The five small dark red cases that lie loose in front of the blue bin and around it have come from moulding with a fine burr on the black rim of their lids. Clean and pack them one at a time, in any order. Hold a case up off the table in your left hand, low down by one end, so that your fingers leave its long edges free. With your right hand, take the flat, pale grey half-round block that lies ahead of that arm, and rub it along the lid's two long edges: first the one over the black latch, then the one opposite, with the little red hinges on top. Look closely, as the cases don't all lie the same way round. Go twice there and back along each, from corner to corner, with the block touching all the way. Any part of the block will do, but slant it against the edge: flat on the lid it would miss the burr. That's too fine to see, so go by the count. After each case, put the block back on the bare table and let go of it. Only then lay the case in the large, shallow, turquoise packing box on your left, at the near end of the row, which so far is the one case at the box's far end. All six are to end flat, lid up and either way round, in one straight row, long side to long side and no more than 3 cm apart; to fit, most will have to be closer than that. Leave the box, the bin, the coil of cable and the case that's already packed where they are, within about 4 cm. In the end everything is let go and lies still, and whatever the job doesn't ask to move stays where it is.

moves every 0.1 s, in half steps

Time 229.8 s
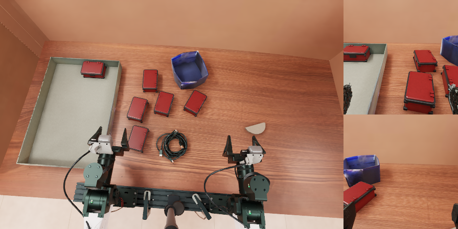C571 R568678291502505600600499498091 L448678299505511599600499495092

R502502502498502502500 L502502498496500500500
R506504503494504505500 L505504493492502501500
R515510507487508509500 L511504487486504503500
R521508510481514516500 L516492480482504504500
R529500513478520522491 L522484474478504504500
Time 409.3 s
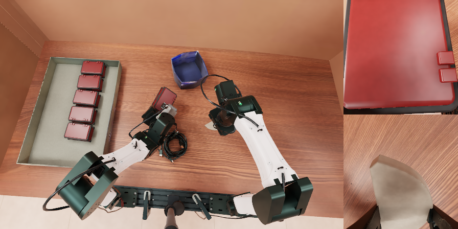C571 R549688304500599510549509413045 L490703326495557582574557465072

R446434507521504490490 L500476454516512521490
R428426504523500490490 L505476443518514524490
R450438506521504492490 L500478458514510519490
R452446506519506492490 L498480458514510521490
R446446505517504490490 L500478454516510521490
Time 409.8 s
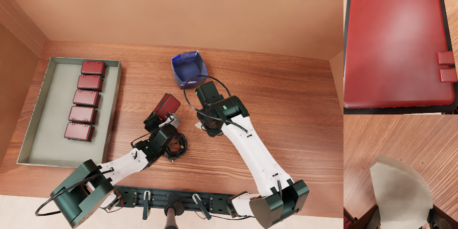C571 R537680303504598517553512416045 L492701318498551586563568461072

R428442504519500490490 L505478443518514524490
R451456508517502492490 L498480458514508519490
R450464506516502495490 L494480458514508521490
R440466503513498493490 L498480452516510523490
R426466501511494493490 L501482444516514525490
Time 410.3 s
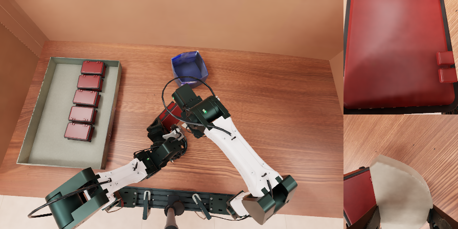C571 R523675302507597522559514420045 L496700309501545589548578460072

R448472505512498495490 L494482460514508517490
R460480506510498497490 L491480467515506515490
R464484503510496497490 L493482468513506513490
R458488500508494497490 L495484464513506515490
R462490499506494495490 L493484470511504513490
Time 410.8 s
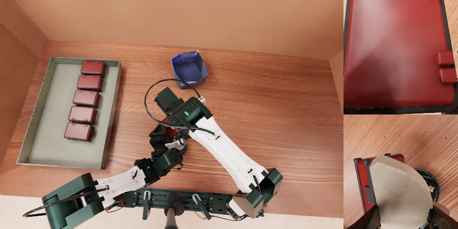C571 R513676301508597522564513424045 L498698303505540591537584461072

R474486502506498497490 L488486477511502509490
R480488504508498497490 L486488481509500507490
R482488504508500497490 L486492483507500505490
R482490502506498497490 L490490483506500503490
R482492504506500497490 L488492483506500503490
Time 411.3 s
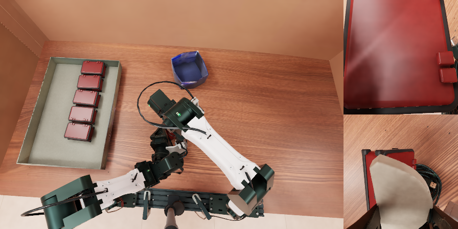C571 R510678300509597521566510426045 L498697301505538592532587462072

R486490503506500497490 L488492483506500503490
R486488503506500497490 L487494485506500503490
R488490503506500497490 L487492489
R490486505508500499490 L487492491
R492484505508500499490 L489490491
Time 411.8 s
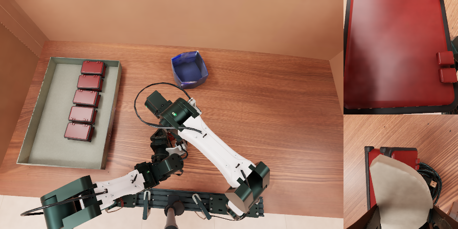C571 R509680300510597520567508426045 L498697300506538592530588462072

R494482505508502499490 L489490491506496497490
R494482505508502499490 L491492495
R494482505508502499490 L494496497
R494482505508502499490 L496500498
R496486504506502499490
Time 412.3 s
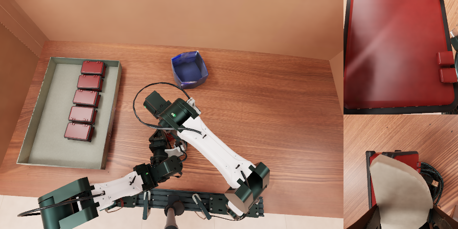C571 R508678300510597522567510427045 L496696299504535593530589465072

R498490504
R500496502
hold
hold
hold
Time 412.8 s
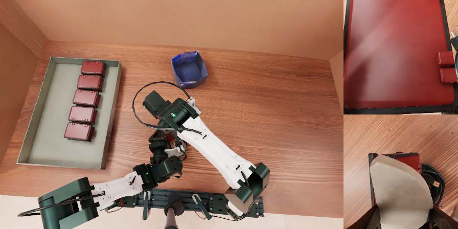C571 R508677301511597523566511426045 L496696299504535594531589465072

R504492500 L500500498498504502490
R506482501500502502490 L500500498497504506490
R529470509504508504490 L500500498495506509490
R554462515507516507490 L502502498495508510490
R578462521509524509490 L506500499497508506490
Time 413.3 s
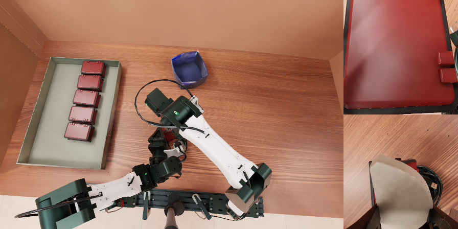C571 R511675302511597523564511424045 L496696298505536593529589464072

R594460520513528511490 L506500499497506506490
R579470509509522507490 L504502500496504504490
R561484507507516505490 L504502502496504504490
R549494504504512504490 L506500501
R526500498502506502490 L506498501
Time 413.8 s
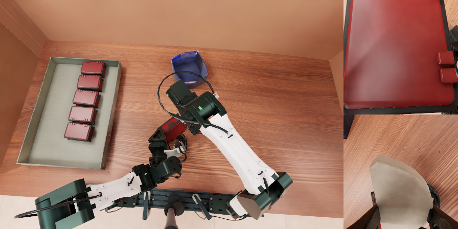C571 R524671305511596526553516417045 L496697298505538593526589462072

R505500491502500502490 L506496501
R473506484500490502490 L506494501
R452512480498484500490 L506494503
R456512482498486500490 L506494503
R459516490496488498490 L504494504
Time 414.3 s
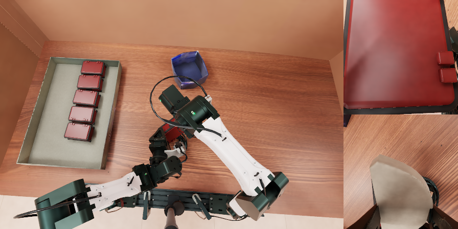C571 R518672302510596526559515420045 L497697298506538592525589462072

R461516495496490498490 L502496502
R459514496498488498490
R465512493498490500490
R478504496498494500490
R482504498498494500490
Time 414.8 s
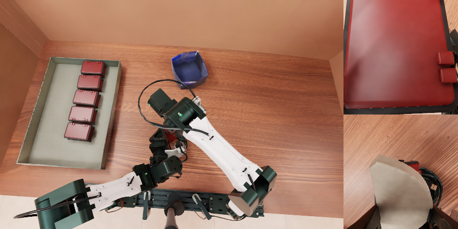C571 R511675301510596525564513424045 L497696298507538592525589462072

R486508497
R486512495498496500490
R488512495496496498490
R490512497
R490512497496496498490
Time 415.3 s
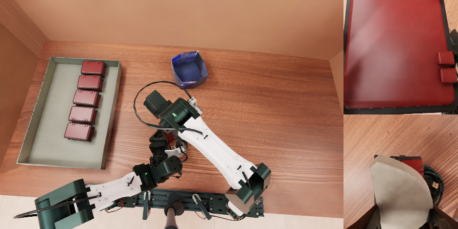C571 R509677301511597523566510425045 L497696298507538592525589462072

R492508497
R494504497
R496502498
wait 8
R483522487498492500490 L500500500501504508490
R466542477498488500490 L500500500502508518490
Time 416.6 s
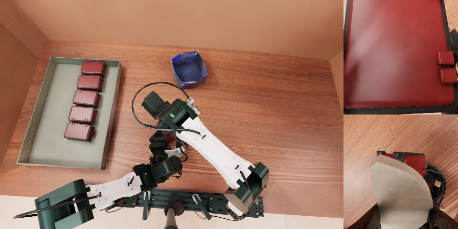C571 R506678301510596525567512427045 L497696298506538592523589461072

R495542492496496498490 L500500500501506514490
R531530511494508497490 L502498500503502506490
R556524525492518499490 L504494502503498494490
R574520538492524499490 L504494502503496488490
R574514540496524498490 L502496502501494486490
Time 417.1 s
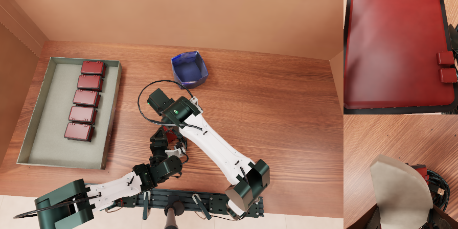C571 R512682305511597523561511422045 L497697298507539592519590461072

R578512539498524496490 L500498500501492484490
R579512535498524498490 L500500500498492482490
R579512533498524496490 L500500500501492484490
R560510521498518496490 L498504498499494488490
R539508509498510496490 L496508496497496494490
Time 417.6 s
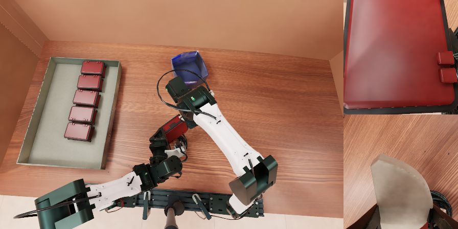C571 R523682312513597520550511414045 L497697298507540591525588460072

R501508488497496494490 L498498500502496496490
R474508474497486494490 L500488504508496495490
R452508460497478494490 L500488504508498501490
R435508450498474496490 L500490504507502505490
R431510444496472498490 L500490504507502507490
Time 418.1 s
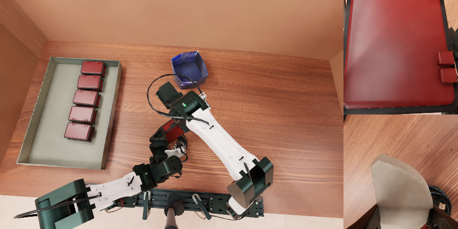C571 R516682308514596524558512420045 L497697298507539592523589461072

R432512438494472501490 L500494502505502510490
R434512436492474501490 L498496500503504512490
R445512441492476501490 L500496500503504512490
R468510459494484499490 L500500498501504510490
R481512468492490501490 L500506496497504510490
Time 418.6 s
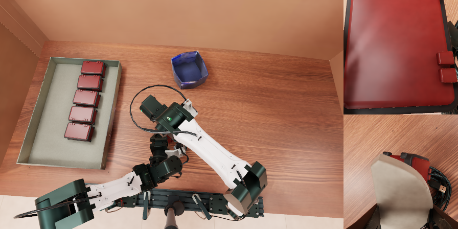C571 R506681301512595528568512428045 L496697298505539592515591461072

R501514484490500503490 L504498500500502498490
R524514504488508503490 L509486505505498486490
R550514522488518503490 L510486505504496480490
R567514534490524503490 L506490503504494480490
R572512538494524501490 L502496502500492482490
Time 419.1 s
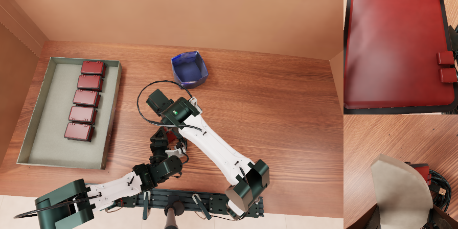C571 R511682305511597523562512422045 L497697298507538592519590461072

R582512537496526496490 L498498500500492482490
R586512537496526496490 L498498500500490482490
R581512533496524496490 L498498500501490484490
R562510521496516496490 L496504498499494488490
R541510508497510494490 L494508497497496494490
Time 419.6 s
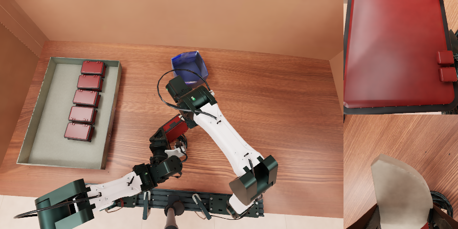C571 R523682312513597521549512414045 L497697298507539592526588460072

R499510486497496494490 L496498500502496496490
R471510470497486494490 L498486504508496495490
R450510458497478494490 L498486504508498501490
R437510447497474494490 L498488504507500505490
R435512444494474499490 L498490504507500507490
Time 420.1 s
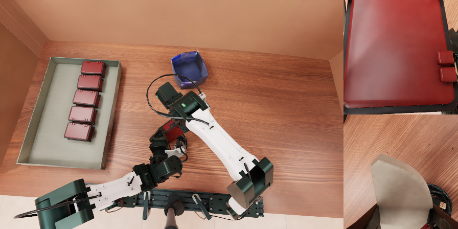C571 R515682308513596524559512420045 L497697298507539592523589461072

R436514439494474499490 L500492502505502510490
R442514439494474499490 L500494502505504512490
R449514442494476497490 L500494502503504510490
R470512458494484499490 L500500498501504510490
R481514466490490501490 L500508496497504510490
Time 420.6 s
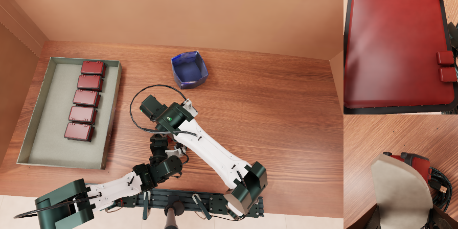C571 R506681302512595528568513428045 L496697298506539592516591461072

R496492472490496505490 L502504498490502497490
R515466483493502507490 L506496499482500481490
R524454494495506509490 L512488503481500470490
R541446510501512512490 L512488505479496462490
R558444521505518514490 L512496501475496464490
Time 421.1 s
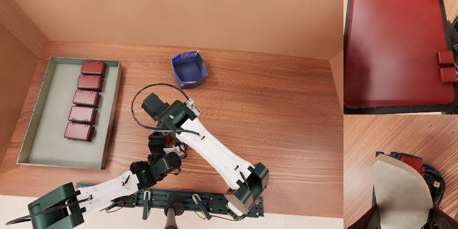C571 R508678301511597524566511426045 L495697298507548587521585452072

R571442526509522513490 L512502499473498466490
R576444521511522511490 L514502497468498461490
R578454515511522509490 L514502495462498457490
R559484505518520517490 L516502495460498453490
R540516494520518524490 L521502492458500452490
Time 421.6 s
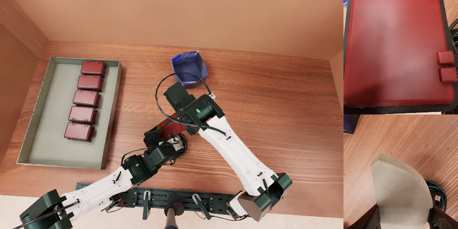C571 R520672306506595532554524419045 L494697298514563576539567437072

R523518486514512517490 L523504490456502452490
R520508482503508508490 L523504488456502452490
R515498493502506504490 L525502486456502452490
R514496497502506504490 L527502484454502452490
R514494495502506504490 L527500484454504452490
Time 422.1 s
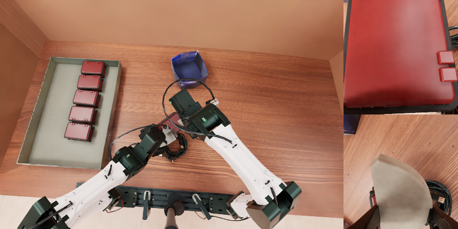C571 R521674305503594534551528419045 L494697299528576559555537426072

R514494495502506504490 L527498484454504452490
R512492497502504504490 L528498481454504452490
R506496499 L528500481454504452490
L528504479452504454490
L526504480452506454490
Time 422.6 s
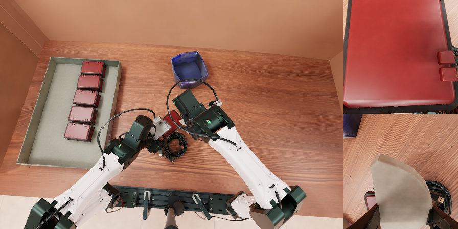C571 R523673304502594535549530418045 L495697299546579540563502423072

R486502497500496500490 L526500480452506454490
R471502495500492500490 L526496480452506452490
R453506490500488500490 L526494480456506454490
R439510487500484500490 L524494480462506459490
R437512490500484498490 L522492480467506465490
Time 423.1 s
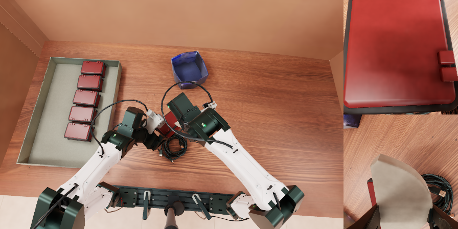C571 R517674302499593536553531421045 L496698298563574522562469428072

R449514496500488498490 L520492482473506470490
R458514500500490498490 L519492484475506472490
R464510501502490500490 L515492487476504474490
R468514499500492498490 L513494489478504476490
R470516497500492498490 L513492489478504478490
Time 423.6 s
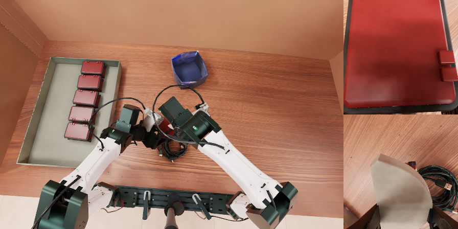C571 R512675301496593536557532424045 L497697297571569514558454433072

R474522496498492496490 L513494489480504478490
R478522496498492496490 L513494489482504480490
R481528494495494494490 L511494489480504478490
R481530492495494494490 L511494491478502476490
R483528493495494494490 L511494491482502480490
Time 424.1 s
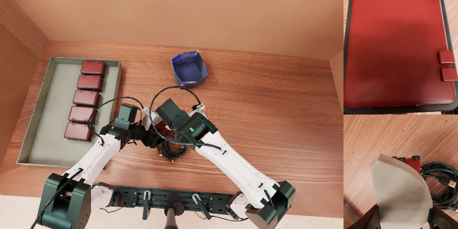C571 R509676301495593537558533425045 L497698297576564508555444438072

R488524495495494494490 L511492491486504483490
R490522495495496494490 L509492491493504487490
R490520495495496494490 L509492493493504489490
R490520497495496494490 L507494493493504489490
R490520497495496494490 L507494493495504490490
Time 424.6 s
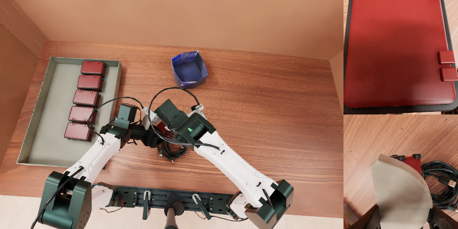C571 R508678301496593536559531425045 L498697296578562506552440440072

R492516497498496496490 L505496493495504492490
R496506498 L506496495497502494490
hold
hold
hold
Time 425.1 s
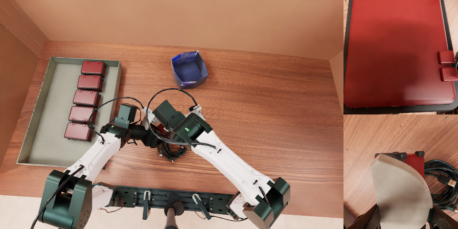C571 R508679300496594535560530426045 L498696295580559504549437440072

hold
hold
L498504500
L498504500
L498504500
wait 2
R487518489500496498490 L498502498492494501490
R474536478498490498490 L500500500484488499490
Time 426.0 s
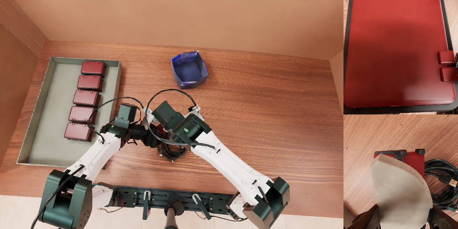C571 R506681300495593536561531427045 L498696296580559504550436442072

R500530496498500498490 L500500498488490499490
R534520521498512498490 L500498498494496499490
R559514533494522499490 L502494496504504498490
R578514545494528499490 L504492496510508497490
R583508549498530496490 L506490495512510495490
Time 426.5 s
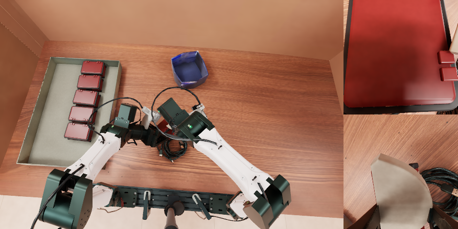C571 R512683305497593536555531422045 L498697296579561505553436445072

R582506543498528496490 L504492496514512497490
R584504541498528496490 L503494494514512499490
R582504537498528496490 L501494494514512499490
R556504523500518496490 L499498494510510501490
R533504511498510496490 L495504494507506505490
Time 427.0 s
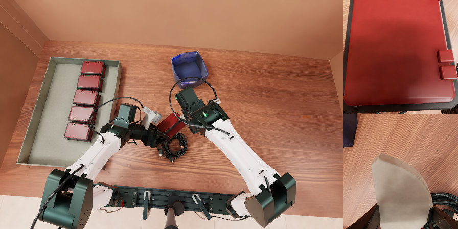C571 R524683312502594535543531415045 L498697296579561505551439439072

R495504490498498496490 L501494494502504498490
R468502479500488496490 L508486495499502492490
R447502465500480496490 L508486497495498492490
R429502452498476498490 L508486497491496493490
R431504452496476498490 L508486495489496493490
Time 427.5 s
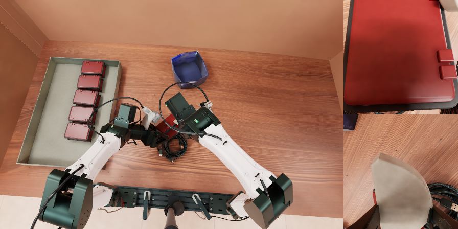C571 R516683307501593537552531420045 L498697296579561505552438441072

R433504448496476500490 L508488495489496493490
R433504444496474500490 L506488495489494493490
R437504445494476501490 L506488497490494495490
R458506460494484501490 L502494496492494499490
R476506474492492503490 L500498496494494501490
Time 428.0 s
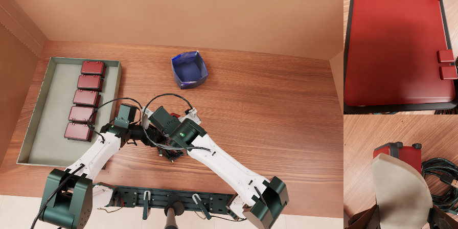C571 R505683299497593538563531429045 L497698296579561505554434448072

R510506501492504503490 L504490498502502496490
R532506519492512503490 L510482497507508491490
R553506535492522503490 L510484497511510493490
R573506548496528500490 L508486497516512495490
R588504558499532494490 L508486495516512495490
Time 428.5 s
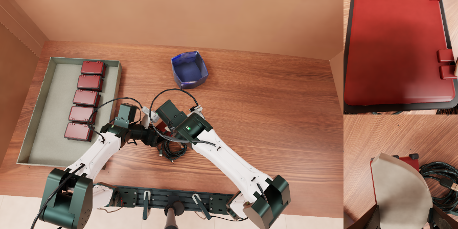C571 R511683303496594534556531423045 L498697296579561505553435445072

R593504556501532492490 L505488493516514497490
R586504547499530494490 L503490494516514499490
R584504541500528496490 L503492494516512499490
R561504527500520496490 L499498494512508503490
R535502513500512496490 L495502494507504505490
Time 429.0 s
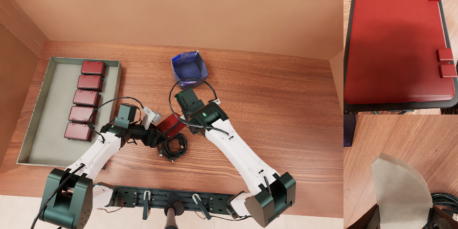C571 R524684311503594535543530415045 L498697296580560505550439439072

R493500493500498496490 L501494494504504500490
R466502479500488496490 L510484495499504492490
R447502467500480498490 L510484495495500492490
R432502456498476498490 L508484495493498493490
R432502454498476500490 L508484495491496493490
